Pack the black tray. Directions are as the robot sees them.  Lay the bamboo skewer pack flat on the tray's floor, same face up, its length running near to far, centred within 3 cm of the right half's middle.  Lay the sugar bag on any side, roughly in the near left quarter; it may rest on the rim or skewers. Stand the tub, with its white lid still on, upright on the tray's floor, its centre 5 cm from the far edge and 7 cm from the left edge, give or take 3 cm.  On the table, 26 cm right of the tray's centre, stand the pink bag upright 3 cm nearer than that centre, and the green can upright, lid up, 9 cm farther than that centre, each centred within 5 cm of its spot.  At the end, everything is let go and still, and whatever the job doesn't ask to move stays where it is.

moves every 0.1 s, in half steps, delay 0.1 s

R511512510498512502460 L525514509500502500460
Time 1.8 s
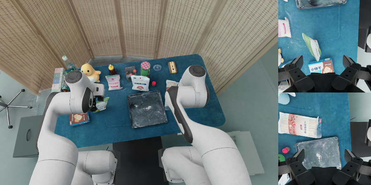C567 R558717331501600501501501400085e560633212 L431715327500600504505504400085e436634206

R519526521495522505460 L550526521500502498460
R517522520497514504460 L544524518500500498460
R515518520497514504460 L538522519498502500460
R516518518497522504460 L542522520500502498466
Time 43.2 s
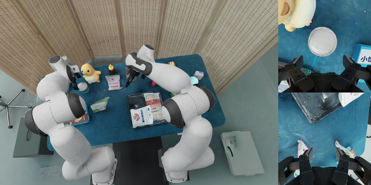C567 R473747375456584468480456413050e545643296 L372764381500600499541500409085e416642289

R449498550511480493500
R451500552513480494500
R449502550513480494500
R449504548513480494500
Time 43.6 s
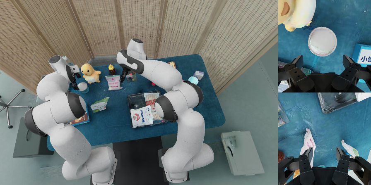C567 R462747385464589470492465407050e539651304 L372764381500600499541500409085e416642289

R472504531506490497500
R476502525504492497500
R478502525506488497500
R468504528508488497500
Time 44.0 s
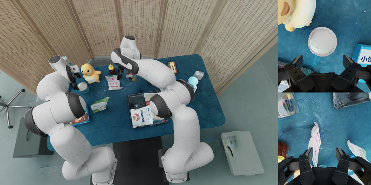C567 R456748392470591473500471404050e534659309 L372764381500600499541500409085e416642289

R471508522506492499500
R483504518504494499500
R488498515502494498500
R487500510502494498500
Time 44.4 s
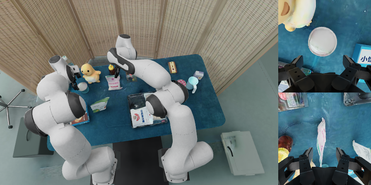C567 R451750397472593475505475403050e530666312 L372764381500600499541500409085e416642289

R487502508502496498500
R489502509502496498500
R489500511502496498500
R489500511504496499500
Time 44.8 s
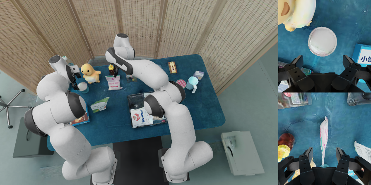C567 R449751398474593476508477403050e528670313 L372764381500600499541500409085e416642289

R493500505
hold
hold
hold
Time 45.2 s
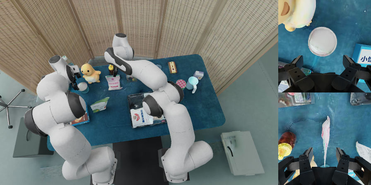C567 R448751400475594477509478403050e527672314 L372764381500600499541500409085e416642289

R496496499
hold
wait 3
R495524493
R490546487
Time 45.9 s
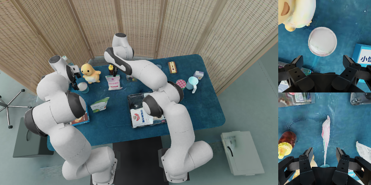C567 R448751399475594477509478403050e526672314 L372764381500600499541500409085e416642289

R491540491
R491530493
R493522495
R493526493
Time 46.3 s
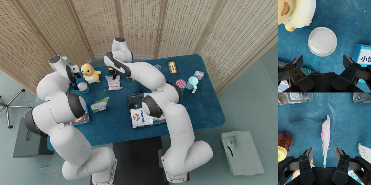C567 R446758397475594477509478403050e526673314 L372764381500600499541500409085e416642289

R493526495
R494518497
R495516495
R495518495
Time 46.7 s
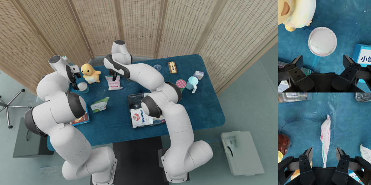C567 R445763396475594477509478403050e525674314 L372764381500600499541500409085e416642289

R494516497
R496508499
R496510497
R496510497
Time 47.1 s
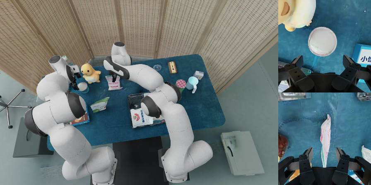C567 R444766395475594477509478403050e524675314 L372764381500600499541500409085e416642289

R496512497
R496508499500500500460
R498502500500500500460
R500498502500500500460
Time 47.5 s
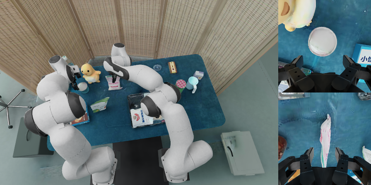C567 R444768395475594477509478403042e524675314 L372764381500600499541500409085e416642289

R500500500500500500462
R500500500500500500472
R498500500500500502481
R498500500500500502488
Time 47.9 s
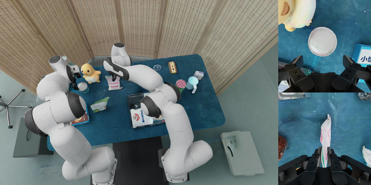C567 R444767395475594477509478403011e524675314 L372764381500600499541500409085e416642289

R498500500500500500490
R498500500500500500491
R498500500500500500491
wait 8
R500468500
R502438500
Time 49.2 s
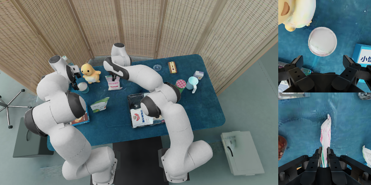C567 R443767395475594477509478403009e524674314 L372764381500600499541500409085e416642289

R518416486
R534420472500504500491
R550456456498506500491
R557480453500506502491
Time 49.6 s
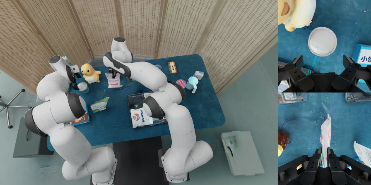C567 R448752392475594477507478403009e528664309 L372764381500600499541500409085e416642289

R557492453500506502491
R557490453502508502491
R555484451502508500491
R555486451502506500491
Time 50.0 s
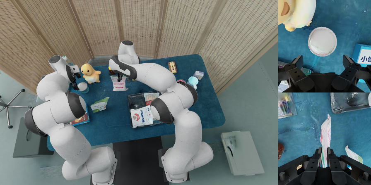C567 R459749383474594478502478402009e535650301 L372764381500600499541500409085e416642289

R555488453500506502491
R556490455500508502491
R557488453500506502491
R557488453502506500491
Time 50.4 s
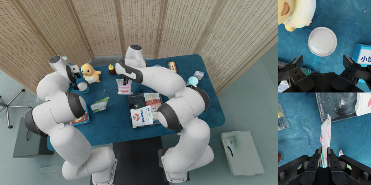C567 R470747374473594479498478403009e541640291 L372764381500600499541500409085e416642289

R556488455502508500491
R560492456502508500491
R562494458500506502491
R564494462500506502491
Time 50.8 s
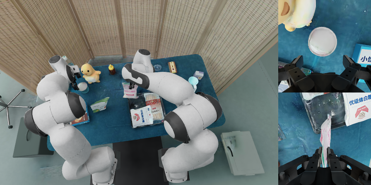C567 R482745365472594481493478403009e546633280 L372764381500600499541500409085e416642289

R562494462500506502491
R564496462502508500491
R563498464502508500491
R565498466502506500491
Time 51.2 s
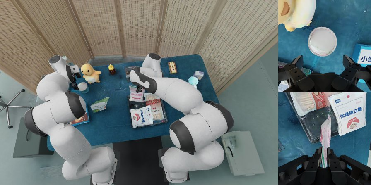C567 R495744358471594482488478403009e550629270 L372764381500600499541500409085e416642289

R565498466500506502491
R565498464500508502491
R565500464500506500491
R565500464502506500491
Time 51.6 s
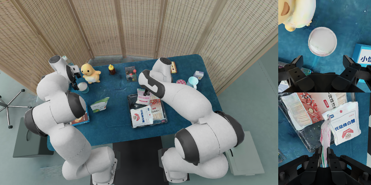C567 R508744351470594484483478404009e553626261 L372764381500600499541500409085e416642289

R565498466502506500491
R565498464502508500491
R565500468500508502491
R565502468500506502491
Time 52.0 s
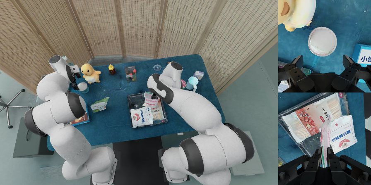C567 R522744345469594486478478405009e556625252 L372764381500600499541500409085e416642289

R568502471500506500491
R570504477500506500491
R569506483500506500491
R570510489500506500491
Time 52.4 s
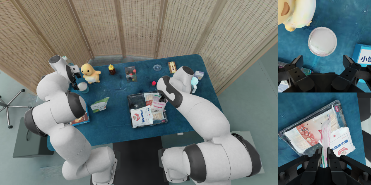C567 R536745341468594487473478406009e558625246 L372764381500600499541500409085e416642289

R570514493500506500491
R567514499500506500491
R570516505502508500491
R569520509500506500491
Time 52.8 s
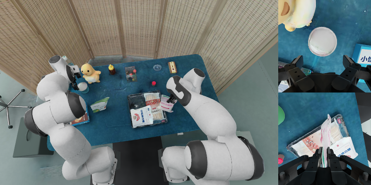C567 R550748340467594489468478408009e559625247 L372764381500600499541500409085e416642289

R567520509500506500491
R565520511500506500491
R565522511502506500491
R565524509500506500491
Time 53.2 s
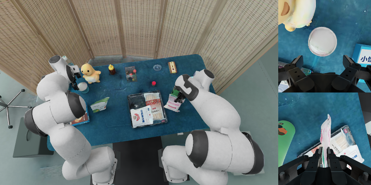C567 R564752343467594491463478410009e562625253 L372764381500600499541500409085e416642289

R559524510500506500491
R541528508
R526530503
R512524502500502500491
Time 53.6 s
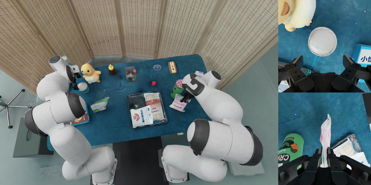C567 R575757344467594492460478411009e564626260 L372764381500600499541500409085e416642289

R508520501
R504518501
R502522498
R502520498
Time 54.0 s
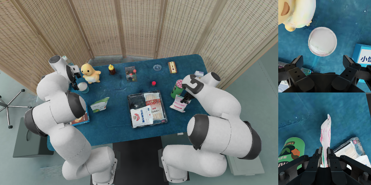C567 R577762345467594492460478411009e565627264 L372764381500600499541500409085e416642289

R500510498
R500508498
R500512498
R500516498
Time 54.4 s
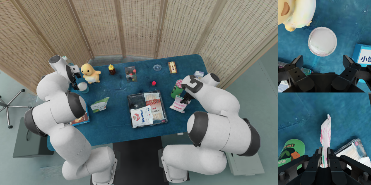C567 R577765345467594492460478411009e565628266 L372764381500600499541500409085e416642289

R498512498
R498504498502500502540
R498500498502500502540
R500500498500500500539
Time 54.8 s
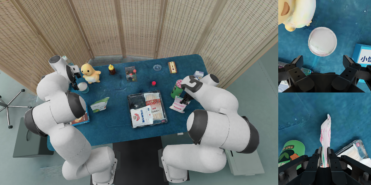C567 R577766345467594492460478411015e565628268 L372764381500600499541500409085e416642289

R501500496500500500531
R501500496500500500522
R499502496500500500513
R499502496
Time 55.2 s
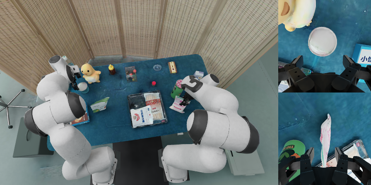C567 R577766345467594492460479411050e565628268 L372764381500600499541500409085e416642289

R499502496
R501502496
R501502496
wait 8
R510470501 L500524500500498500500
R520442503 L498548502
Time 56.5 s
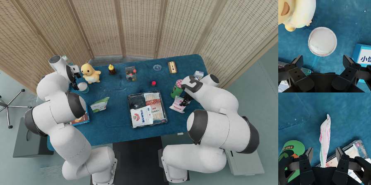C567 R577766345467594493460479411050e565628267 L372765381500600499541499409085e416642289

R518450502 L498544502
R516456502 L497532504
R516456502 L500524502
R520446505 L498528500
